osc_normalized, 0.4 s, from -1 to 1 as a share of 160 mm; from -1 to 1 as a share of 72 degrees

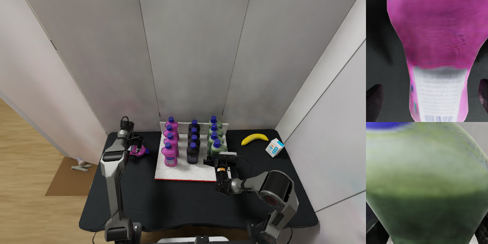R 358 -144 145, 94 -7 -35, -8 -100 -1, 78. L 477 393 48, 5 24 -97, -99 10 -2, 99. Camera -115 41 975, 65 0 -76, -2 -100 -2

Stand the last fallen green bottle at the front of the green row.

[0.016, -0.008, -0.100, 0.004, 0.011, 0.001, 0.13, -0.003, 0.027, -0.107, 0.004, 0.000, -0.003, -1.00]
